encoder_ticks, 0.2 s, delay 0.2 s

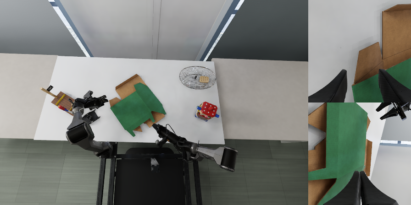R joints 73 68 -16 37 -26 -116, 157 -23 162, 54 73 -43, 26 34 90, 0. L joints 27 99 -54 -43 51 22, 331 352 97, 37 -39 -85, 43 -74 52, 42. Camera 0 0 1108, 32 -2 -95, 3 -100 3
2876,2818,1869,2473,1747,727,0,2357,3170,1436,1559,2627,2297,42

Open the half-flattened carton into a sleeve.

2876,2818,1869,2473,1747,727,0,2300,3226,1487,1475,2526,2380,42
